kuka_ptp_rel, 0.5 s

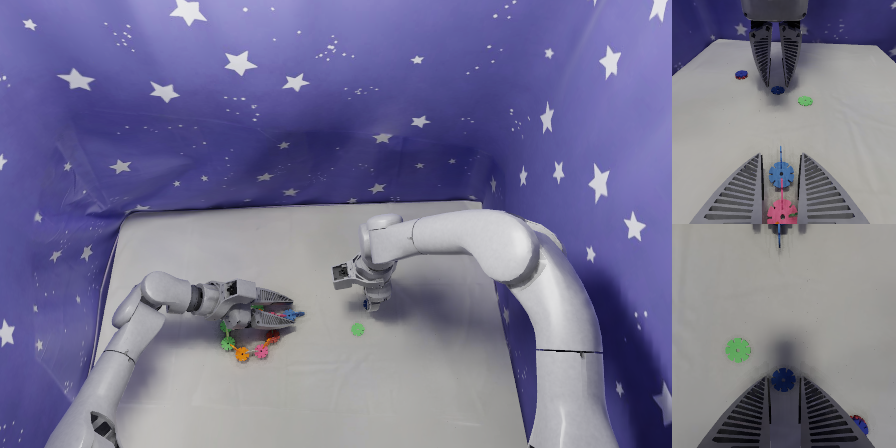R joints 56 -6 -141 -87 74 -35 28, 474 -49 32, 0 0 -100, 99 11 0, 35. L joints 33 58 35 -84 -22 -2 -67, 447 153 44, 6 -76 -64, -100 -8 0, 43. Camera 20 60 1281, 47 -3 -88, -5 -100 0

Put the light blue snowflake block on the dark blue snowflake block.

R: PTP_REL {A1 -2.07, A2 1.35, A3 -0.58, A4 2.03, A5 -0.77, A6 0.38, A7 -0.14}
R: GRIP(34.7)
